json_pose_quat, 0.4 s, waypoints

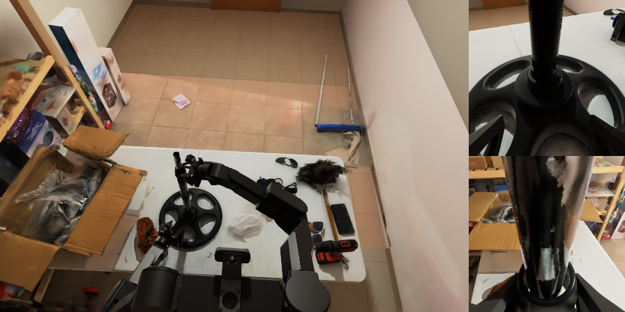R 468 233 495, 20 93 -31, 98 -21 1, 46. L 369 281 133, 88 -32 -35, -35 -94 0, 74. Camera -103 -7 1474, 56 2 -83, 6 -100 1
{"right": {"position": [0.468, 0.233, 0.495], "rotation": [0.366, -0.625, -0.513, -0.460], "gripper": 0.046}, "left": {"position": [0.369, 0.281, 0.133], "rotation": [0.099, 0.810, -0.146, 0.559], "gripper": 0.074}}

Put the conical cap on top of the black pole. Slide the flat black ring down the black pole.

{"right": {"position": [0.469, 0.237, 0.456], "rotation": [0.366, -0.629, -0.514, -0.455], "gripper": 0.000}, "left": {"position": [0.369, 0.281, 0.132], "gripper": 0.075}}
